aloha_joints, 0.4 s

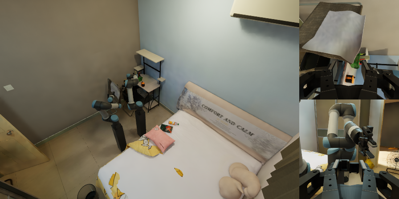R joints -211 -64 81 -17 -61 -180, 428 -207 1074, -50 86 0, 86 50 0, 34. L joints -235 -104 147 -203 -77 -89, 410 -1 1062, 71 -62 -33, 19 -28 94, 45. Camera -1479 746 2666, 57 -47 -67, -65 -76 -1
[-4.095, -1.822, 2.573, -3.547, -1.344, -1.562, 0.53, -3.679, -1.114, 1.409, -0.290, -1.063, -3.144, 0.40]

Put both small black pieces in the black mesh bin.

[-4.163, -1.348, 2.433, -4.222, -1.590, -1.569, 0.53, -3.679, -1.114, 1.409, -0.290, -1.063, -3.144, 0.00]
